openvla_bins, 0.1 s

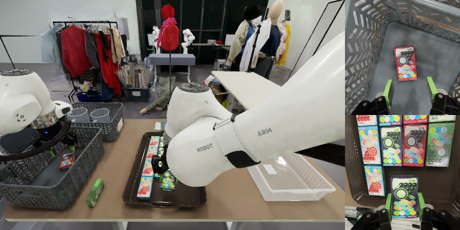R -13 216 525, -18 80 57, 98 18 6, 45. L -450 149 631, -8 77 63, 93 -18 33, 57. Camera 532, 0 -86 -51

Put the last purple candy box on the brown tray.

126 129 129 128 128 129 133 128 128 128 128 128 128 174
